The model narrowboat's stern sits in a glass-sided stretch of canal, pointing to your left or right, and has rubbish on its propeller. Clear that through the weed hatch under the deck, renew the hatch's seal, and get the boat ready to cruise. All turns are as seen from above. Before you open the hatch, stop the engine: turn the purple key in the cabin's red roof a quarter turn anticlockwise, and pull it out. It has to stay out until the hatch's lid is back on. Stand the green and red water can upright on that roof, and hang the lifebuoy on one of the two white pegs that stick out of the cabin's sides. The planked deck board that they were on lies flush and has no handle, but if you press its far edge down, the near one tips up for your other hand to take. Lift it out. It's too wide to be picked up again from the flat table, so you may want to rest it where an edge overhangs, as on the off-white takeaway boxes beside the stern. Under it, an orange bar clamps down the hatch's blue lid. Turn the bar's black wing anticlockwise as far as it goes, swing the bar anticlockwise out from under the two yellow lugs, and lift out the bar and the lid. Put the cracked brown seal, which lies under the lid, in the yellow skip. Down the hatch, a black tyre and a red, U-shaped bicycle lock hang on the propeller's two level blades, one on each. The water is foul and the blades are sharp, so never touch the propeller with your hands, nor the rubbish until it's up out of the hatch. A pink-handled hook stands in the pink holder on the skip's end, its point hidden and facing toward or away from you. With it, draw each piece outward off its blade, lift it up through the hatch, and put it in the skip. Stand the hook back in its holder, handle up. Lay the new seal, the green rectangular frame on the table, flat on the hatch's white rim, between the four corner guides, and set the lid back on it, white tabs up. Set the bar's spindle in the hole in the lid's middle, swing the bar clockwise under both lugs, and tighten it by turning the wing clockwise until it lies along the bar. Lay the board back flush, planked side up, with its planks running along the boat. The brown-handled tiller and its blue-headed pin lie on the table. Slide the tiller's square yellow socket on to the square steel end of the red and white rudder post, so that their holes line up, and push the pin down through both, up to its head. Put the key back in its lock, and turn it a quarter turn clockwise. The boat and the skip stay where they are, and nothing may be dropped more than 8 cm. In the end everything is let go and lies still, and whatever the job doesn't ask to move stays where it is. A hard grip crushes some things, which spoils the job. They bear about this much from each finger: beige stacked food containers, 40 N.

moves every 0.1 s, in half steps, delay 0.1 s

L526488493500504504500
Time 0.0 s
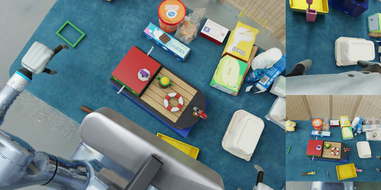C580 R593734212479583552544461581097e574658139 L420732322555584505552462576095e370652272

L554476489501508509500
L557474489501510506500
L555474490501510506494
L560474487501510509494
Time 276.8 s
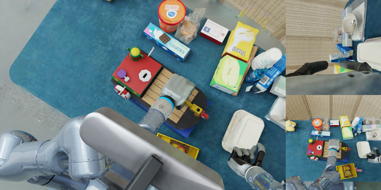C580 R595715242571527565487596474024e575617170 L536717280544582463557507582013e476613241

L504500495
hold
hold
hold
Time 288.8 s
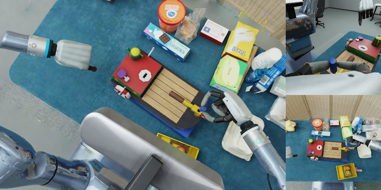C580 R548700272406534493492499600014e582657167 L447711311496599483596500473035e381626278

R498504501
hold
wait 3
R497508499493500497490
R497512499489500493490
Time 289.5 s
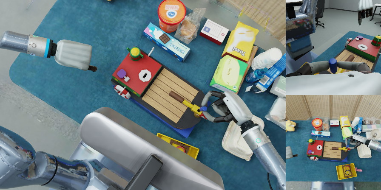C580 R547701272406534492492501600014e582657168 L447711311496599483596500473036e381626278

R500508500491500493490
R503508501
R502510499
R500512500
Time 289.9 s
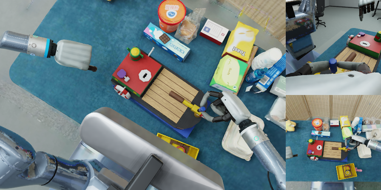C580 R547702272407536491492505600014e583655170 L447711311496599483596500473036e381626278

R502512499
R504508500
R503504501
hold
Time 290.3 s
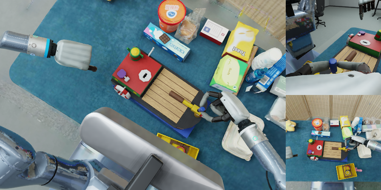C580 R547704272407536491492505600014e582656170 L447711311496599483596500473036e381626278

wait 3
R502508499
R502516499
R499518498
R499510498
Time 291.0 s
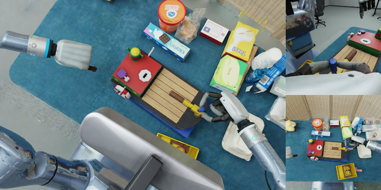C580 R547706272407536491492505600014e582657170 L447711311496599483596500473036e381626278

R500508500
R500512500
R499514498
R499512498
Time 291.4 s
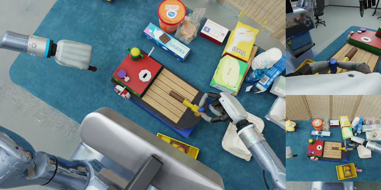C580 R547708272407536491492505600014e582659170 L447711311496599483596500473036e381626278

R499506498
hold
hold
hold
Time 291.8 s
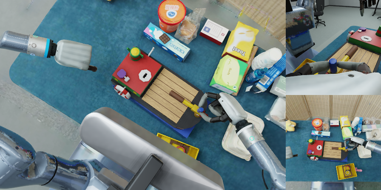C580 R547709272407536491493505600014e582660170 L447711311496599483596500473036e381627278

R502500499500500500514 L512502497487492498500
R504498500500500500509 L524504497475484497500
R506498499500500500522 L529504499473480493505
R505496501500500500519 L529504499473480493505
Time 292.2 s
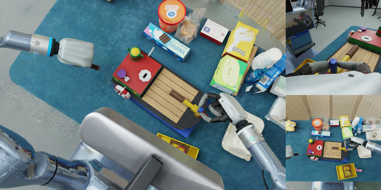C580 R548709271407536491492506600022e582659170 L451711311500595469598494483036e382628280

R517474497501498495510 L528504497471480494505
R527452491504496491500 L529504499471480494505
R537462476509490480500 L529504499471478494505
R539484460513486471500 L529504499473478493505
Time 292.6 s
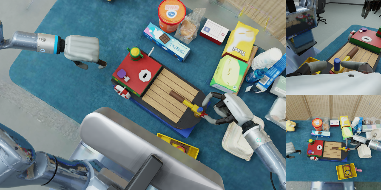C580 R552704269411544488488503599029e582656168 L457712310510586450599488501038e382632282

R539502453512486469505 L528504497472480491505
R535504453512484469505 L527506498470480492505
R532508453512484469505 L527506498471480494505
R533506454512484469500 L527504498471480494505
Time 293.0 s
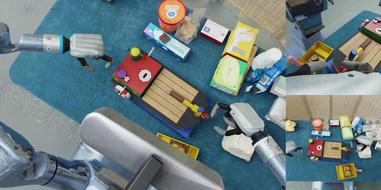C580 R559705259425564484477498597031e582654161 L462713309523573435597485518040e383636284

R533508454512484469500 L528504497471480494505
R531506455513484471500 L528506497471480494505
R530506454513486471505 L528504497470480492505
R531506455512486469505 L527504498471478494505
